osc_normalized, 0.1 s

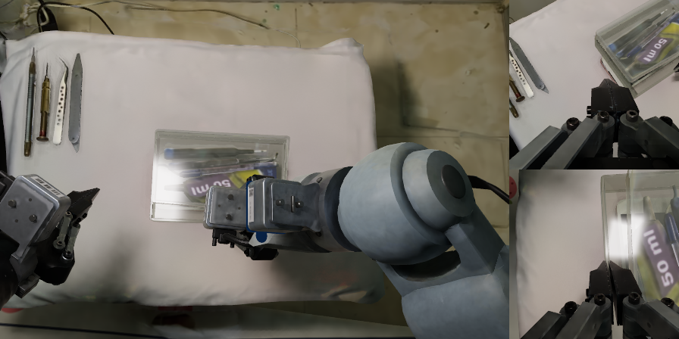R 349 -4 52, 3 49 -87, 100 -5 1, 3. L 373 125 151, 53 -37 -76, -58 -82 0, 0. Camera 301 -2 701, 17 -8 -98, -2 -100 8

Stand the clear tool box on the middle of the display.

[-0.001, 0.002, -0.018, 0.000, 0.000, 0.000, 1.00, 0.000, 0.000, 0.000, 0.000, 0.000, 0.000, 1.00]
